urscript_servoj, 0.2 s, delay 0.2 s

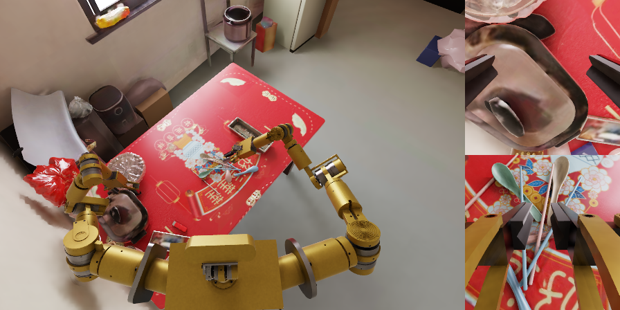R joints -34 75 60 -56 63 78 -50, 547 -3 93, 10 63 -77, 99 -15 0, 21. L joints 33 48 -64 -115 -77 136 -68, 353 491 124, 3 0 -100, 0 -100 0, 91. Camera -86 -33 1300, 48 0 -88, -3 -100 -1
servoj([-0.5918, 1.3126, 1.0515, -0.9707, 1.0960, 1.3668, -0.8780]) # right
rq_move(198) # right
servoj([0.5773, 0.8446, -1.1139, -2.0088, -1.3506, 2.3653, -1.1935]) # left
rq_move(0) # left

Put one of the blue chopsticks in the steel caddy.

servoj([-0.6236, 1.3658, 1.0393, -0.9091, 1.1096, 1.3366, -0.9897]) # right
rq_move(193) # right
